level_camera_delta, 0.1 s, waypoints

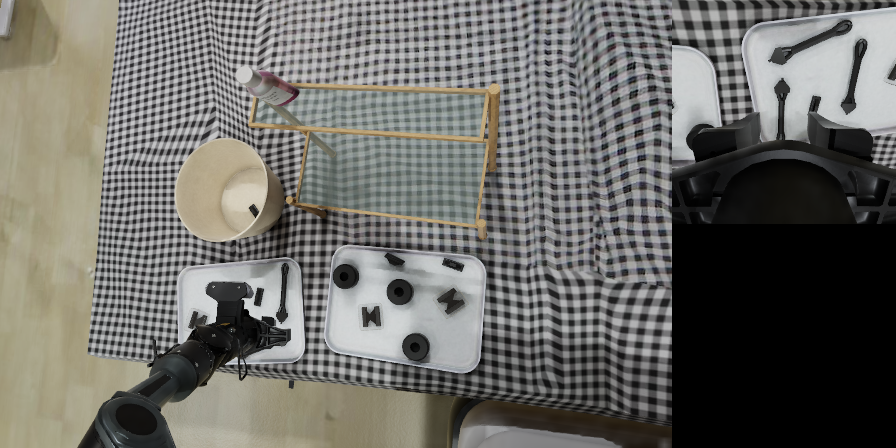R 402 287 12, -21 5 98, -84 -51 -16, 51. L -401 800 -72, -10 99 11, -99 -10 3, 47. Camera 931, -30 95 13, 95 30 0

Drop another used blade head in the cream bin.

R498492498503500500499 L496504504500500500501
